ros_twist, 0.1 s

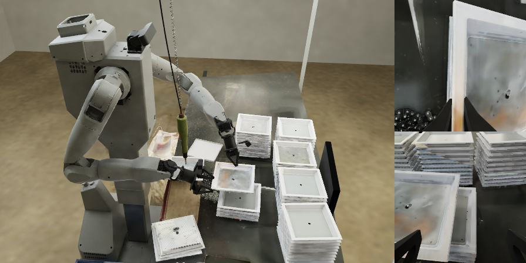R 451 -240 209, 94 1 -34, 1 -100 -1, 89. L 564 -31 165, 31 -43 -84, -6 -90 44, 12. Camera 506 -1479 1349, -8 82 -56, 100 10 0

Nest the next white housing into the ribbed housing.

right_twist: {linear: {x: 0.000, y: 0.000, z: 0.000}, angular: {x: 0.00, y: 0.00, z: 0.00}}
right_gripper: {position: 0.089}
left_twist: {linear: {x: -0.096, y: 0.115, z: -0.015}, angular: {x: 0.00, y: 0.00, z: 0.00}}
left_gripper: {position: 0.000}
